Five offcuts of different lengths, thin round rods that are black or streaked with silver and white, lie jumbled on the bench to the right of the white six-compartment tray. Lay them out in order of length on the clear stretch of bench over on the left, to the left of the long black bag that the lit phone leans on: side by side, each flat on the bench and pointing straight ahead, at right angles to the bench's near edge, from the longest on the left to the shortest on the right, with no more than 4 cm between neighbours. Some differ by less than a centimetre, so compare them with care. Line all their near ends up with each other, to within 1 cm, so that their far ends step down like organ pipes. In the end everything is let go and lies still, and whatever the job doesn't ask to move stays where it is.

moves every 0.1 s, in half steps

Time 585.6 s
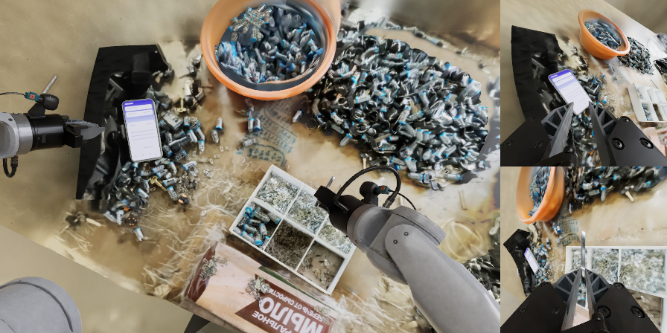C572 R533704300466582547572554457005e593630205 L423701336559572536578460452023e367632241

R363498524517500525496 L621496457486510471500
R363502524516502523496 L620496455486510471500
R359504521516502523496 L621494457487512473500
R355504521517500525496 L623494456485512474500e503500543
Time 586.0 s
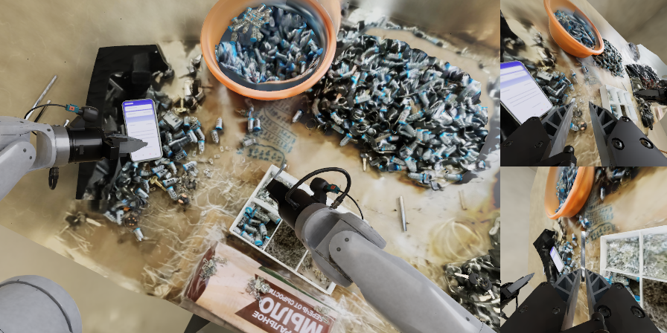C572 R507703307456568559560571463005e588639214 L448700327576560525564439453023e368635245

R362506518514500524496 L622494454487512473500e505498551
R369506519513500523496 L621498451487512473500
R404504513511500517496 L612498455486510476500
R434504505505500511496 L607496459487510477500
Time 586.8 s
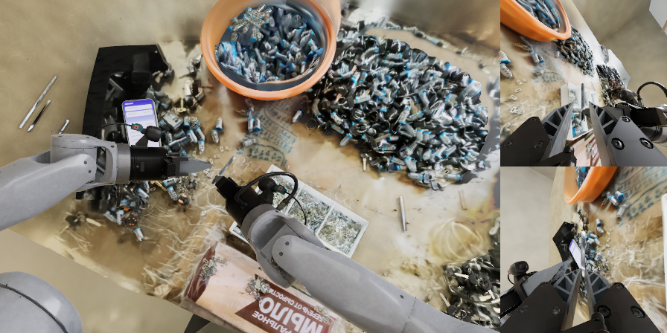C572 R483703311447554565548582470005e579650224 L480699315591541510541420457023e372640258

hold
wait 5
L509502500
L519506502
L529510504
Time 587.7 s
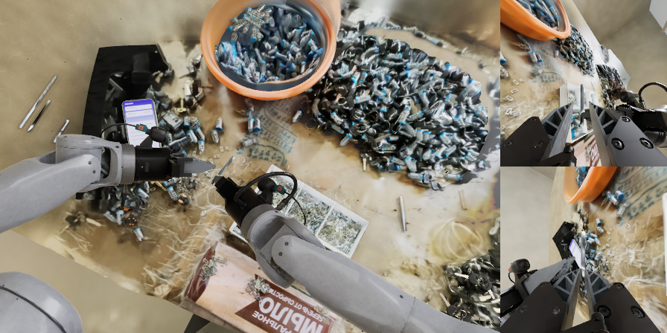C572 R482703311447554565548582470005e578650224 L483700315591541510541419457023e374642258

L536514505
L530510503
L524508504
L511506504500500500477
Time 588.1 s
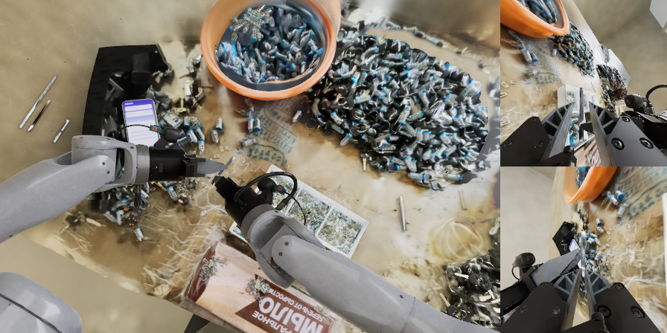C572 R482703311447554565548582470005e578651224 L488702315591541510541419457017e377648259

L503502501500500500477
L498500501500500500490
hold
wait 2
R500500500500500500516
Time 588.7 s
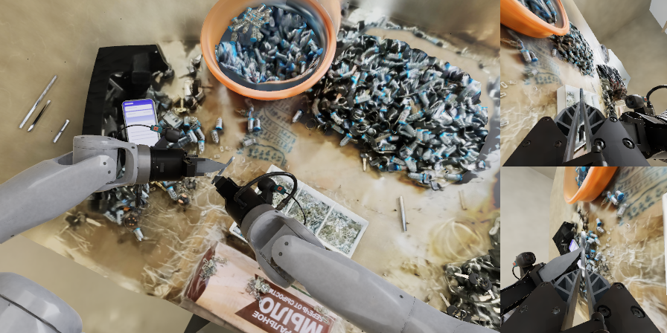C572 R482703311447554565548582470007e579650224 L488702315591541510541419457005e377648259

R500500500500500500516
R508492489500500500511 L484500508502498504496
R517484481 L469500515503498505496
R549474468497496495500 L436500529504498509496
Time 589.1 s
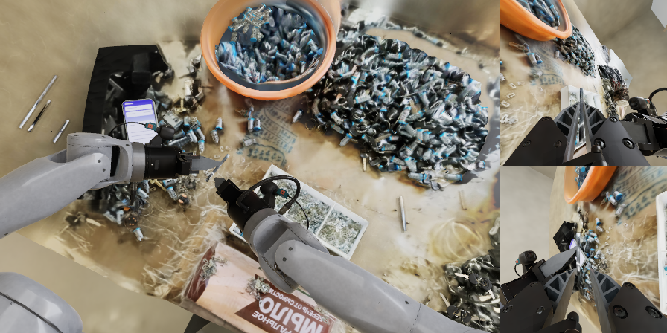C572 R485701307447555564549582470019e581648221 L484702317590542511543421457005e375645259

R577466461497494490500 L406500543507496514496
R610478480494488478500 L385504551510494520496
R626498495487482469500 L379504549510494522496
R639498511490482465500 L375508545510492526496
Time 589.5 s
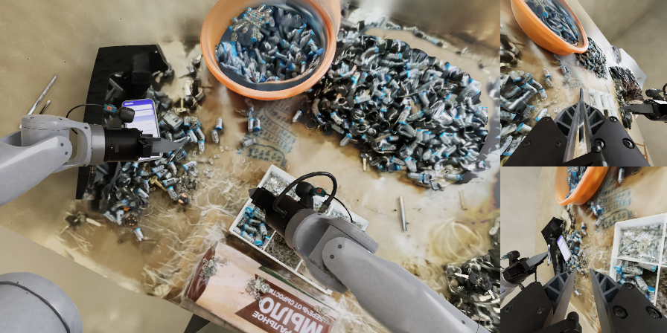C572 R501699302448566554562572471019e589638213 L464701326585551517552428454005e370632259

R637498512490482465500 L374506543511490528496
R639498511488482466500 L374502543513488527496
R635498508488480466500 L374502543516488528496
R633502509488480466500 L375500540517488530496
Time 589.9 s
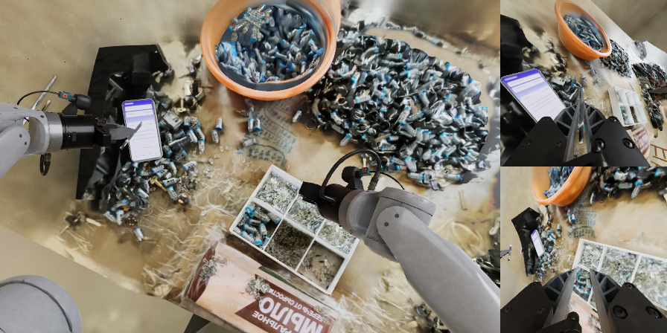C572 R528701302459583539582552477019e592628210 L439702335571565528569446451005e368631250

R630506508488480466500 L373500541517488530496
R630514506489482468500 L373500541517488530496
R624522504490482469500 L373502541515488531496
R617534499489484472500 L375500540515490531496
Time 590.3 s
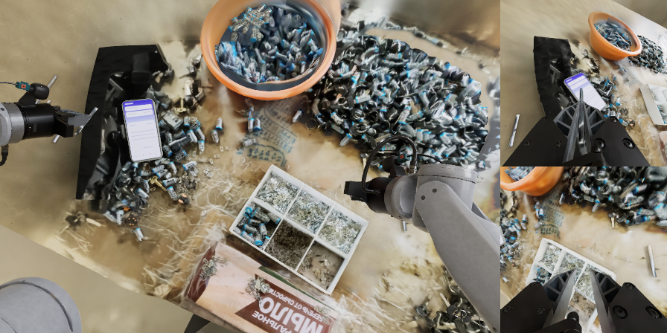C572 R558705302478594524596525489019e592623213 L409703345549576542583473452005e367629245

R612542497490484474500 L374500539517490530496
R608552494489486477500e494484529 L380518536516488528496
R604562490488488479500e491482536 L386536535513490527496
R601556493492488479500 L410570526509492522496
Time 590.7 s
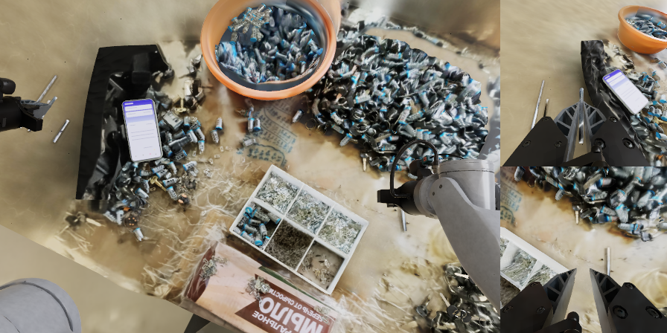C572 R581717300492598516600508498019e591622218 L385708353531578554590495456005e367628246

R589556495494488483500 L431592522506494517496
R559546494492492488500 L455604513503498510496
R534530492494496492500e489486532 L469602513502498508496
R513512498e493476523 L479578508499498507496e516526543
